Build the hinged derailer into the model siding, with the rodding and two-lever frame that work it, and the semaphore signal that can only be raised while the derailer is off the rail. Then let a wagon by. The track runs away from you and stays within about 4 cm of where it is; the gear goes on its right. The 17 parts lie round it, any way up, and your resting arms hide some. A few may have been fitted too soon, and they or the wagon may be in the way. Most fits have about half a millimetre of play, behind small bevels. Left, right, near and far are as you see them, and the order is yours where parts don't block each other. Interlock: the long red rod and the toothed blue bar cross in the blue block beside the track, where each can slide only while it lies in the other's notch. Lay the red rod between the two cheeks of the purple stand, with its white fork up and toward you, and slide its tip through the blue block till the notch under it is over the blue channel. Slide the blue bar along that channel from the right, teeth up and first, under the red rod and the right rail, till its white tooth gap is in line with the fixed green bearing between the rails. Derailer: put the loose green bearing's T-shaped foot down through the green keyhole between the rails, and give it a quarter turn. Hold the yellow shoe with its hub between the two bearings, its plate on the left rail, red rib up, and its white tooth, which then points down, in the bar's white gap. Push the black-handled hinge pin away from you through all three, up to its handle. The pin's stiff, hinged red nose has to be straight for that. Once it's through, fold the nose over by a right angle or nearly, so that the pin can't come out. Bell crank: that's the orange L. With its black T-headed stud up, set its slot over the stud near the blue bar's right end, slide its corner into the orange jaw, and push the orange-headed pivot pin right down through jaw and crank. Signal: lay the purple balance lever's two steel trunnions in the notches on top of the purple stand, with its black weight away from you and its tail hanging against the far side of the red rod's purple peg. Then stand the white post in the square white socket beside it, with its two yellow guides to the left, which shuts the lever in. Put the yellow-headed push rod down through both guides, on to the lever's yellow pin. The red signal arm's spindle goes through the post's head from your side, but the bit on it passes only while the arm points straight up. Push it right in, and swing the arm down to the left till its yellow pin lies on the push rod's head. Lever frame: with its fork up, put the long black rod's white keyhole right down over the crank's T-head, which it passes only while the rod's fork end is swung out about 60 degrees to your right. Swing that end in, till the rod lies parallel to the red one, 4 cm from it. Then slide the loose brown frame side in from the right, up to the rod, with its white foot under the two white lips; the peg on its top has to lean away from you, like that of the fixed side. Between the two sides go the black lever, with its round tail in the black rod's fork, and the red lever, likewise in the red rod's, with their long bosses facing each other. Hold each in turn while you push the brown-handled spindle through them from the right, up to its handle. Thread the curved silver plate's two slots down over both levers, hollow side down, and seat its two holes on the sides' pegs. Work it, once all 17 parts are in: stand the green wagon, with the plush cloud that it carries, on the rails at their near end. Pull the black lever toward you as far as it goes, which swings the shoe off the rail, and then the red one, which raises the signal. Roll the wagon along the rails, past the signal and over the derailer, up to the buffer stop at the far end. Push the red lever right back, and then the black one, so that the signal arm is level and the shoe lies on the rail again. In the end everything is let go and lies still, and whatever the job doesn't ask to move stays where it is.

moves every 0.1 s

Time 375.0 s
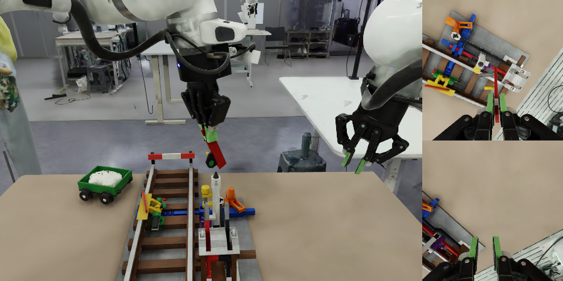C526 R569581386482598511573521434019e593506260 L497565386512599498555492417006e411509298

L501503500501515512494
L502503498501515512494
L502502499500515512494
L502502499500516512494
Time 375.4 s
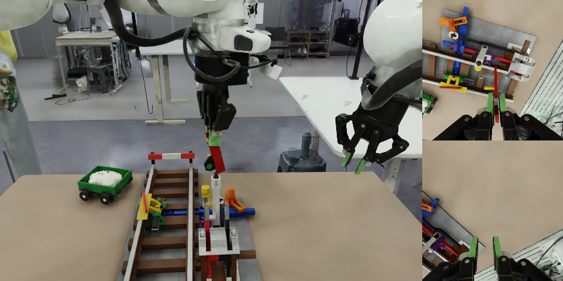C526 R569581386482598511573521434019e593506260 L498566384496600498534500406006e420514301

L502502500499516512494
L502503500498515512494
L502503499497515511494
L502504500497515511494
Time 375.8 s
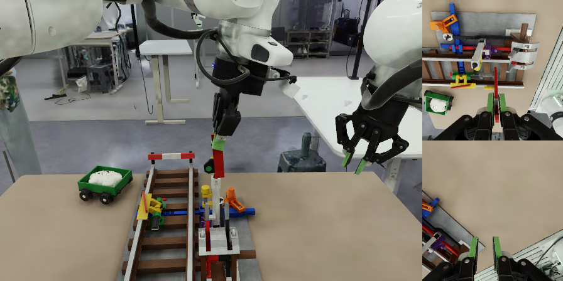C526 R569581386482598511573521434019e593506260 L500567383480598498511501401006e429520305

L500512500498509508494
L499518501499503504494
L498520502500501502494
L497515502
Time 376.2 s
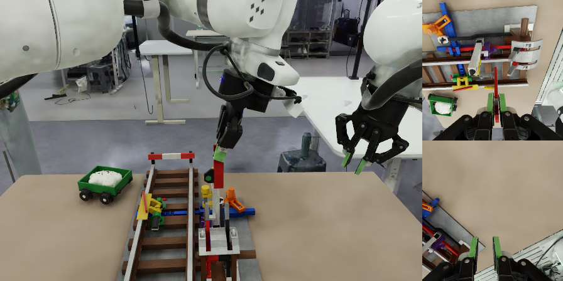C526 R569581386482598511573521434019e593506260 L500574383474597498505500400006e432523306

L498511500
L498510500
L497508501
L498508501
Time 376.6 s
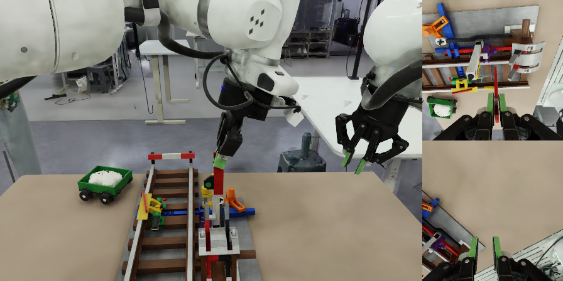C526 R569581386482598511573521434019e593506260 L500577383474597499505500400006e432522306

L498508501
L498509501
L498507501
L498503501
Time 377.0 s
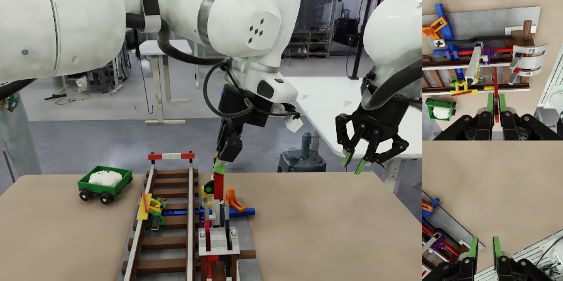C526 R569581386482598511573521434019e593506260 L500580383474597499505500400006e431522305

L498501500
L498500500
L497501501
L497501501
L498501501
L498501501
L498501501
L498501501
L498501501
L498501501
